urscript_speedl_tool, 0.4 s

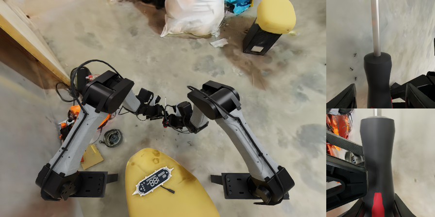R 12 806 250, -71 69 16, 69 72 -3, 25. L -1 796 290, 73 68 -2, 68 -73 0, 50. Camera 997, 0 92 39, 100 0 0

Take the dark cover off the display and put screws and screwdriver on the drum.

speedl(in_tool([0.000, 0.000, 0.000, 0.00, 0.00, 0.00]), a=5) # right
rq_move(218) # right
speedl(in_tool([0.003, 0.001, 0.029, 0.00, 0.00, 0.00]), a=5) # left
rq_move(124) # left
